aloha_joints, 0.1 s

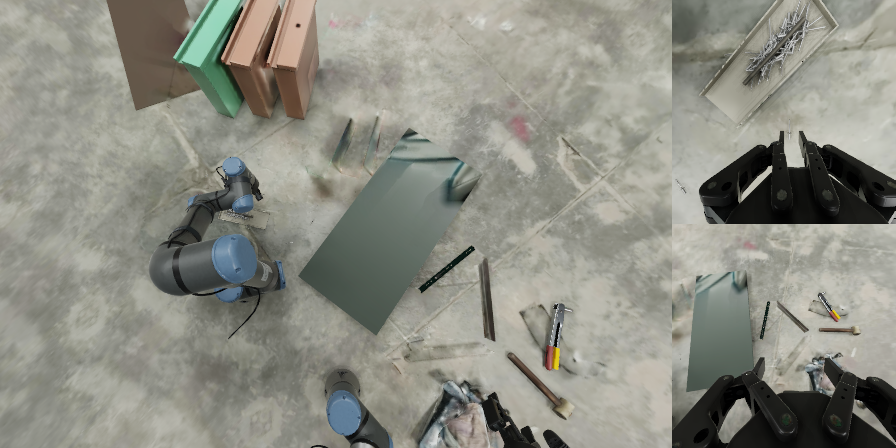R joints -93 -65 -86 -91 90 -3, 368 -453 556, 46 -3 -89, -2 -100 2, 87. L joints -32 -95 -132 -43 90 -111, 326 574 44, 0 0 -100, 21 98 0, 24. Camera 304 33 1230, 14 14 -98, 70 -71 0
[-0.557, -1.658, -2.307, -0.752, 1.575, -1.929, 0.28, -1.618, -1.137, -1.509, -1.586, 1.566, -0.048, 0.99]

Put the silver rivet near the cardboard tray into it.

[-0.556, -1.682, -2.319, -0.715, 1.575, -1.904, 0.27, -1.618, -1.137, -1.509, -1.586, 1.566, -0.048, 1.00]
